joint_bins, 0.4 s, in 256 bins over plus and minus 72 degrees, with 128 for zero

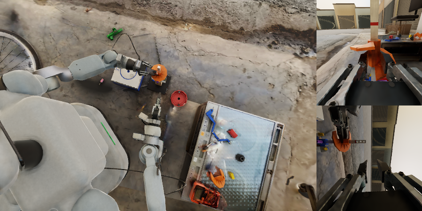R joints -36 29 -52 117 -46 -20 22, 404 -8 389, 70 71 -8, 2 9 100, 22. L joints 66 -64 -20 -69 -27 -28 50, 486 126 251, 63 -77 1, -77 -63 -1, 26. Camera 319 -126 1253, 6 9 -99, 83 -56 0

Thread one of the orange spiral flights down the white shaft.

128 128 128 128 128 128 128 59 125 126 129 137 129 123 130 0
